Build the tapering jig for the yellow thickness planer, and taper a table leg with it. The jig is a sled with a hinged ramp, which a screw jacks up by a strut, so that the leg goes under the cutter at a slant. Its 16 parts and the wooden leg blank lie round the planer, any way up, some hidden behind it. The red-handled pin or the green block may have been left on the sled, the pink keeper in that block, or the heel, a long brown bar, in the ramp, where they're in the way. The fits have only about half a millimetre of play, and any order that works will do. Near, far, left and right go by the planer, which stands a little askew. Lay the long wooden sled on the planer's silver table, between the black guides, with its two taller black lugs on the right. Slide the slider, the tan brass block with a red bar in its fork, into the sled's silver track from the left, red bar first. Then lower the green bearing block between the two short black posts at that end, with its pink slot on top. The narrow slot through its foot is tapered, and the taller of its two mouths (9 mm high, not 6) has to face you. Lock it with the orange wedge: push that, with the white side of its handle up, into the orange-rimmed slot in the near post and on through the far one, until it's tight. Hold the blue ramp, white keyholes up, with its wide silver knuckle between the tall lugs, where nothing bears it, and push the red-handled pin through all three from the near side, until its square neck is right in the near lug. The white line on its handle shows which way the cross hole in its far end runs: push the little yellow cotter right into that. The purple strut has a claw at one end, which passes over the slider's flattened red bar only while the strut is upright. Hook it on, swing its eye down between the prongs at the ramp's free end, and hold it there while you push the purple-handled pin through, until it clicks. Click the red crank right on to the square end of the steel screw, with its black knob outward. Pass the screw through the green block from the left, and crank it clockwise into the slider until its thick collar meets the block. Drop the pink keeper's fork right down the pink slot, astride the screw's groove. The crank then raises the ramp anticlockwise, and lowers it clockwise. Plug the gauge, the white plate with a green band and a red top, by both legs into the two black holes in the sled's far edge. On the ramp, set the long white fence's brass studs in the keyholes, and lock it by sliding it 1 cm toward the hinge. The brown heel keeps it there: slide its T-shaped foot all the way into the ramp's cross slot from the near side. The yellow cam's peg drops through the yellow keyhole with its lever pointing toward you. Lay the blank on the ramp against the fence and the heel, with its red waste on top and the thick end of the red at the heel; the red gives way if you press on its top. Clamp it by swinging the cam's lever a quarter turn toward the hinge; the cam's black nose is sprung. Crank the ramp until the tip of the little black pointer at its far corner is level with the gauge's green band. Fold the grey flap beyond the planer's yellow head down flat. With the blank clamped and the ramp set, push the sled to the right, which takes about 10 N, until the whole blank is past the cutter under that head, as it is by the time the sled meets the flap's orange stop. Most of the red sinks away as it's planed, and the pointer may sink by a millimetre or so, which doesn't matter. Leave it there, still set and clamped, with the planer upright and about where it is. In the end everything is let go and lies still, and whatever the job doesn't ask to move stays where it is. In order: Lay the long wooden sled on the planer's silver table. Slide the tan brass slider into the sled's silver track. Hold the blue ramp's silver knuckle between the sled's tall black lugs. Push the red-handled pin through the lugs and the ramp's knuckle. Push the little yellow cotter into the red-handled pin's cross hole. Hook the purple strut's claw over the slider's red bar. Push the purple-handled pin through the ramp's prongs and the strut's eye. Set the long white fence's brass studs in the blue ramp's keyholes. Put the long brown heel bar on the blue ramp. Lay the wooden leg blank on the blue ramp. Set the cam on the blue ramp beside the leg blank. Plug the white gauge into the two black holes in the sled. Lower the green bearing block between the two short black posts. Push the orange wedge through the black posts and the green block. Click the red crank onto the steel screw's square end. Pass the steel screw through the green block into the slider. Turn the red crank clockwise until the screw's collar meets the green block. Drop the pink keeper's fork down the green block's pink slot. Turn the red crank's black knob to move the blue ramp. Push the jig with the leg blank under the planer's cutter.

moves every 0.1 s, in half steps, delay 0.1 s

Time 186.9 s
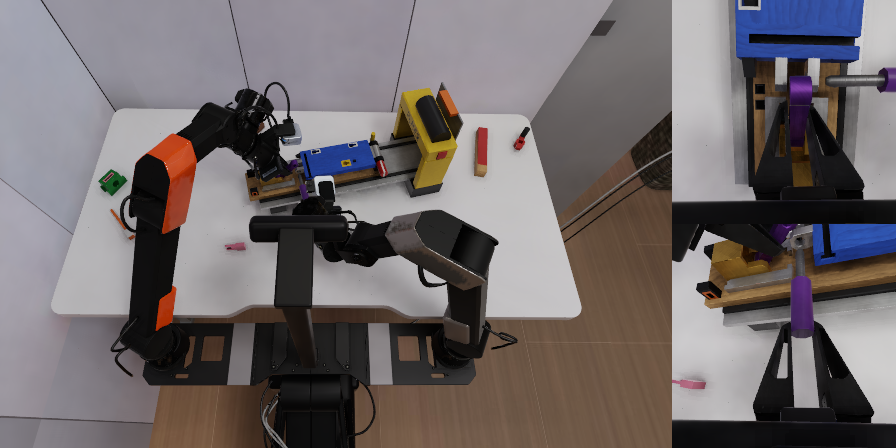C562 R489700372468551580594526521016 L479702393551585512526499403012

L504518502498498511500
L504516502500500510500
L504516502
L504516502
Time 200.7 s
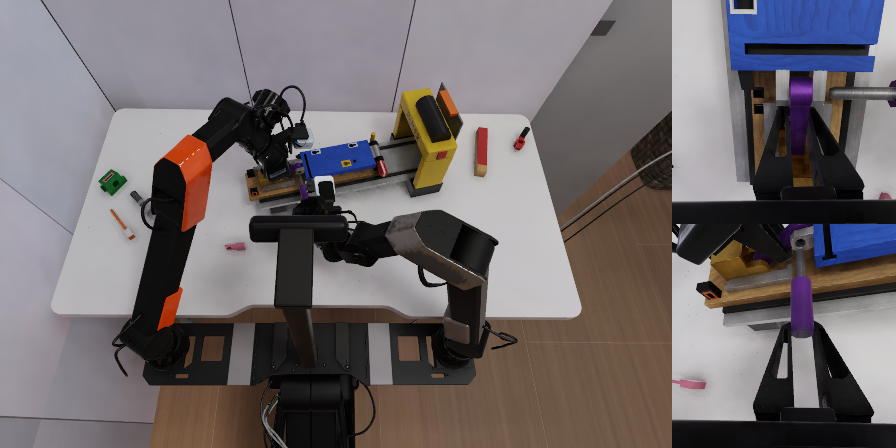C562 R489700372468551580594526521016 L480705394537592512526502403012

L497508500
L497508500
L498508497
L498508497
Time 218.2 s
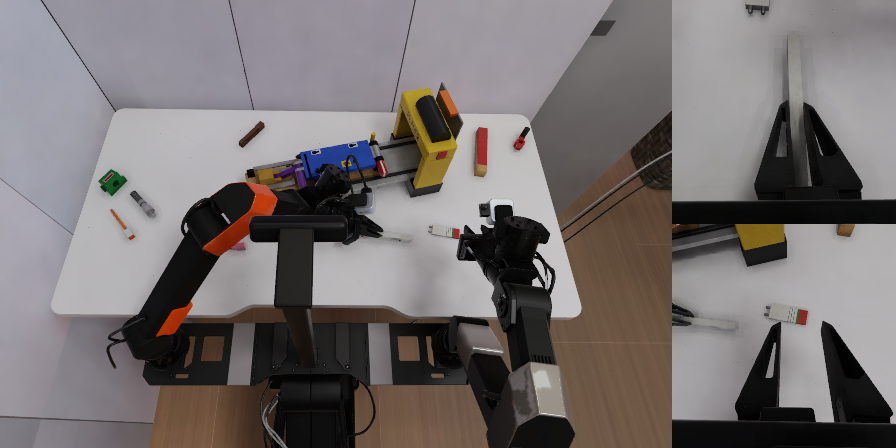C562 R576683347502560580600500497030 L534718359584552485487493401010

L496424539507488495491
L496422544508488494491
R478506518504496499500 L487422551508486494491
R456512535508494497500 L481424553508484494491
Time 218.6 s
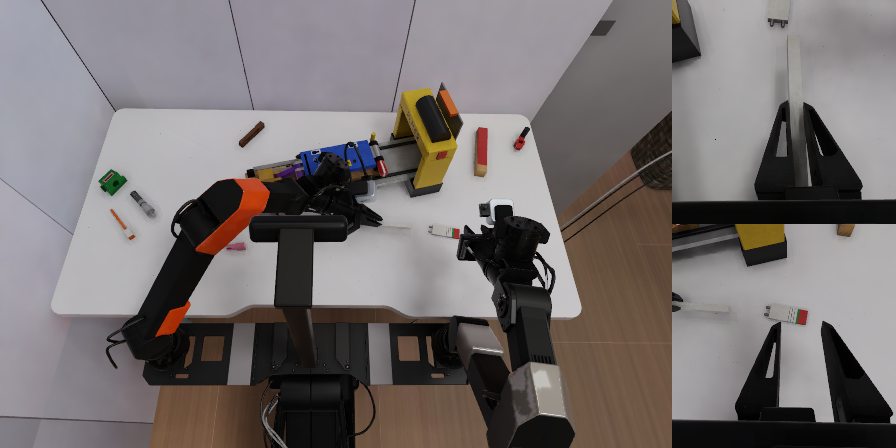C562 R576682348505558581600499495030 L533710365584554493494496400010

R432520542508482497500 L476422560510484493491
R451520527500486497500 L484436540508490494491
R459520529500492497540 L476442543507488495491
R451518539505492497540 L468444549505486497491
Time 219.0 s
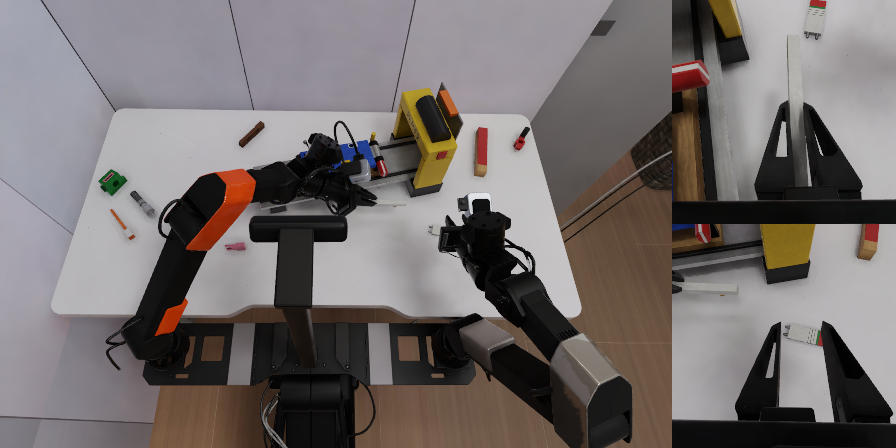C562 R567683355500553585600498501044 L529702373584554502502500400010

R439522545505488497540 L462436561507484495491
R459522529500492497534 L470444545507488495491
R459524529501492494521 L469452543505490494491
R453520538505492494508 L462456551502488496491
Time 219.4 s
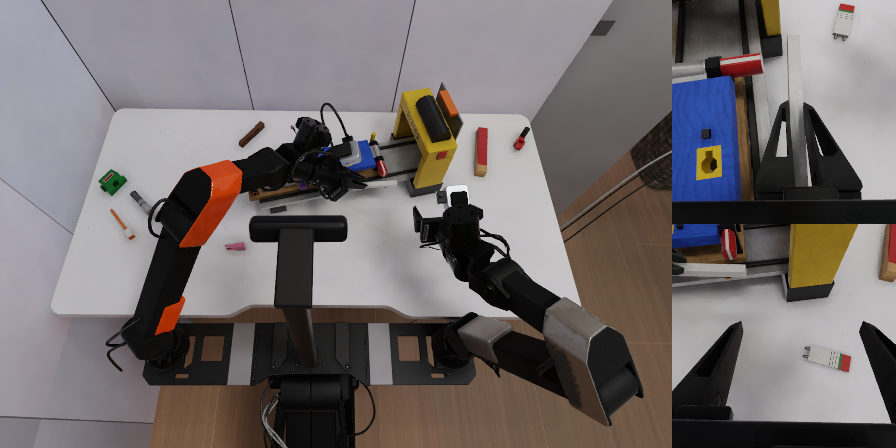C562 R558685361495548588600497507096 L524696382584554510511502401010

R442524546505490494500 L452454565502486496491
R462524529501494494500 L467460547504490495491
R461526527499494496500 L465470551502492496491
R454522535505492497500 L461474556499492496491
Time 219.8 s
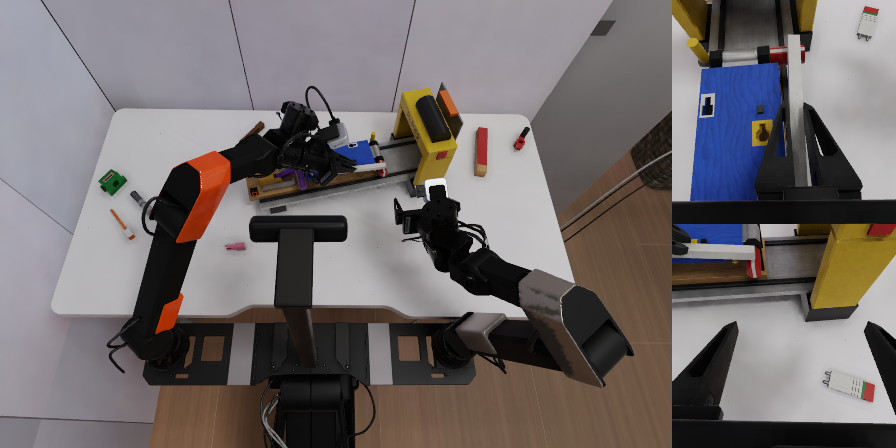C562 R549687368491544590599496512097 L517692391583554515517502401010

R443524544507490495500 L456474570499490496491
R463528528500494493500 L467484550498494497491
R460528530501494494500 L475488542498496497491
R450520540507494495500 L476490539495498496491
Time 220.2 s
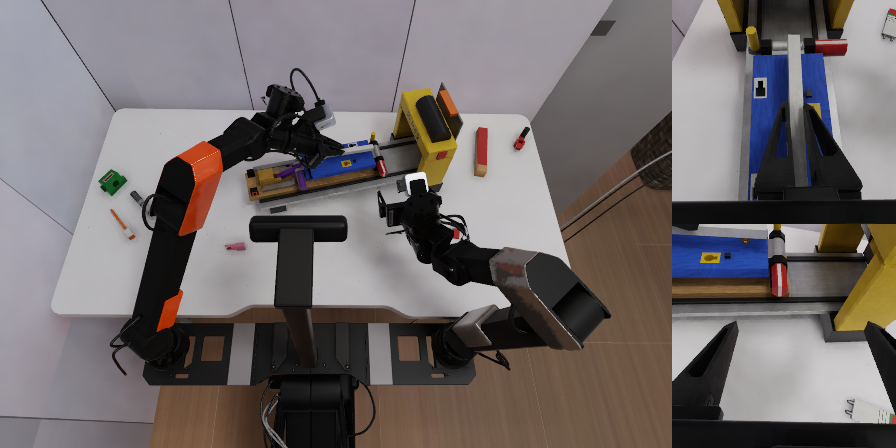C562 R541688375487538591598494517097 L511690401582554518522499402010

R445524543507492495500 L475488542497498495491
R462528529501494494500 L478492535
R468522525501496494500 L488498518
R467516523502496496500 L495500506
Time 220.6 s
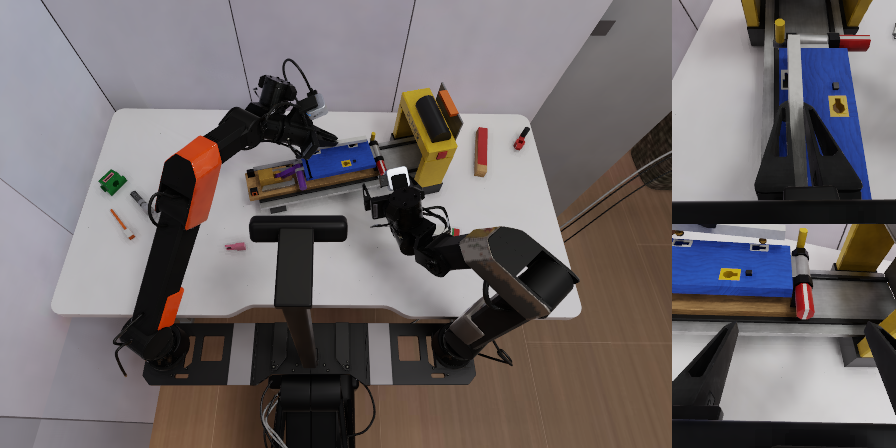C562 R533691381485535593598491520097 L507690407582554518523497403010

R467514523503494498500 L495496503
R474516518 L497494502
R480514517500498497500 L498492504
R482510513 L496490505
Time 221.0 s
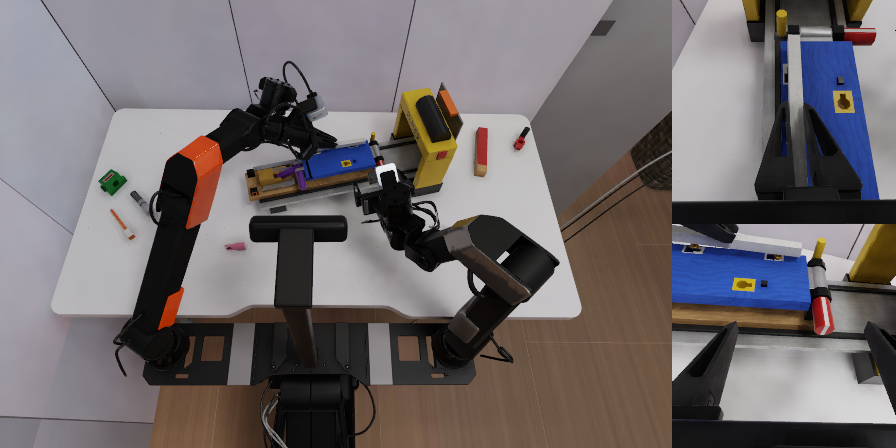C562 R528692385483532593597489522097 L507692407582554518523497403010

R485510510502496499500 L495490503
R485508510 L495492503
R485508510 L495492503
R487510509500498497500 L497492502
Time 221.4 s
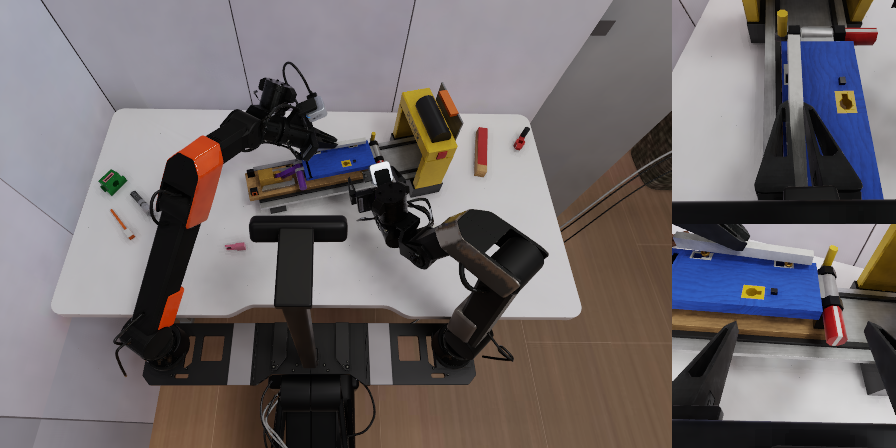C562 R526693387481531593597489523097 L507692407583553517522497403010

R492508506 L497490502
R496506501 L496492501
R497504500 L496490501
R497504500 L496490501
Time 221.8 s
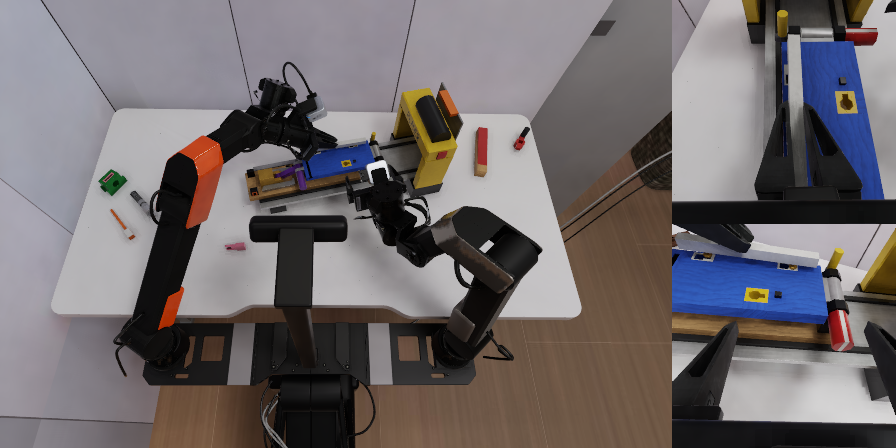C562 R525693388481531593597488523097 L508692407583552517522497402010

R497504500 L496490501
R497504500 L497494502
L498494501
L500494500
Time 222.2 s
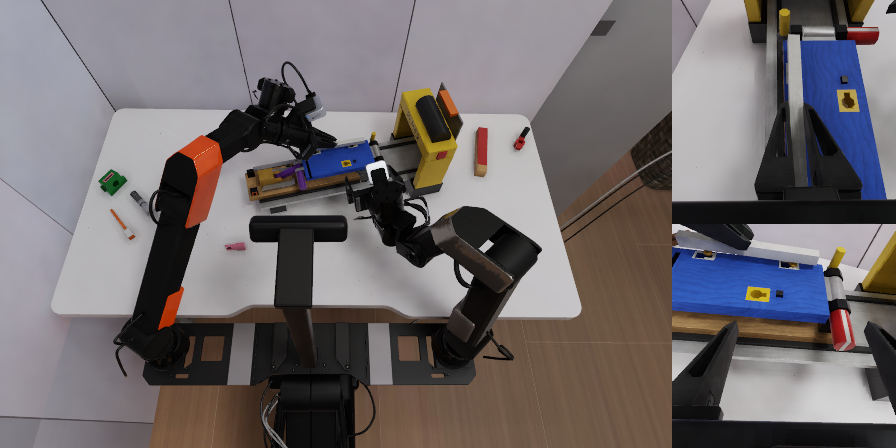C562 R524693388481531593596488524097 L507692408583552518522497403010

L500494500
L500496500
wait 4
L497498500499498498491
L492498499
L489498498
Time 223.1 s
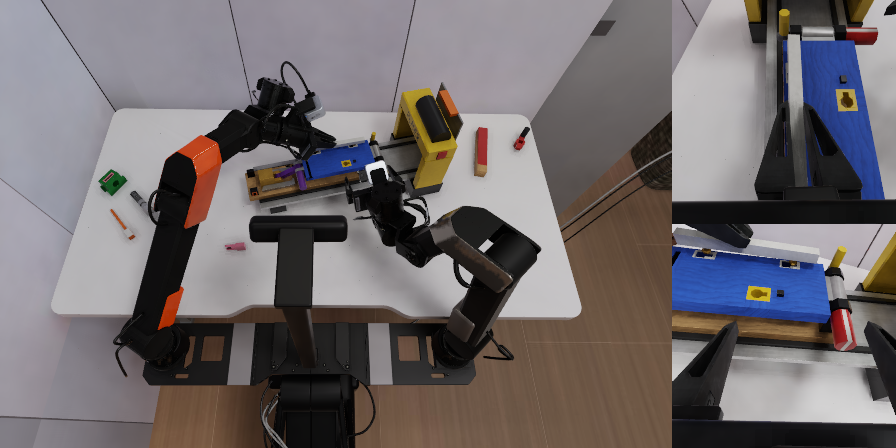C562 R524693388481531593596488524097 L506692407583552518523497403010

L490496500500498497491
L494496499
L497498500
hold
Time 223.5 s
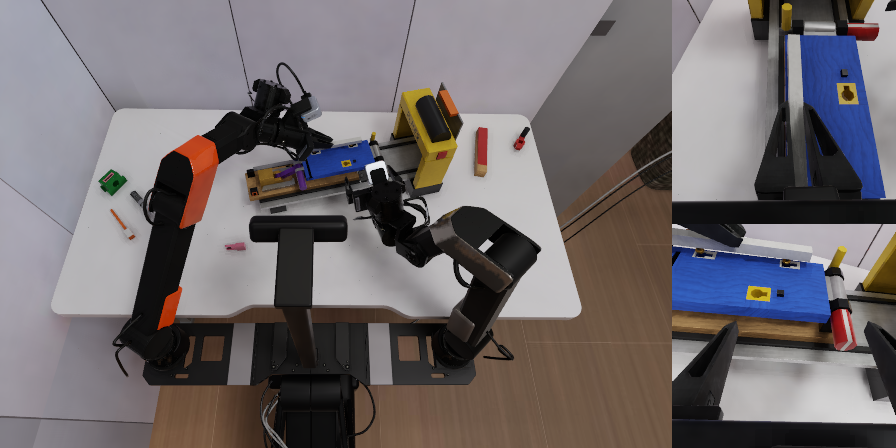C562 R524693388481531593596488524097 L505692407584552519524497403010

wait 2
L502500499
L503500498501502502491
L503504498
L504508499
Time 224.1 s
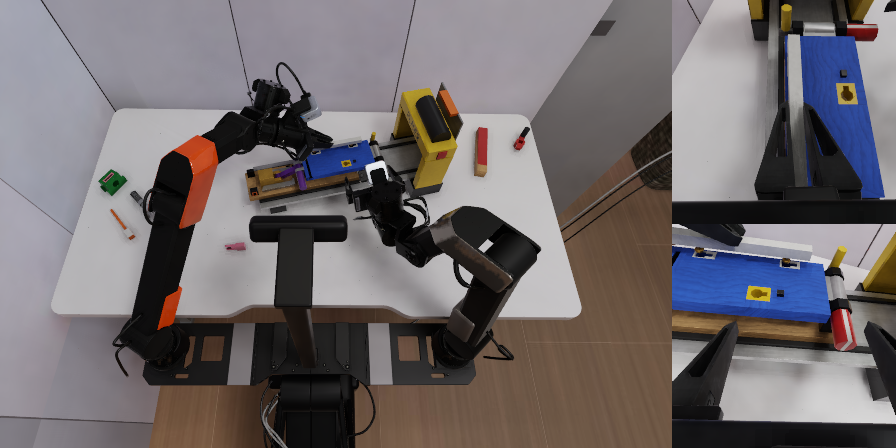C562 R524693388481531593596488524097 L505691407584552519523497403010

L502512499
L502512499
L502514499
L502514499
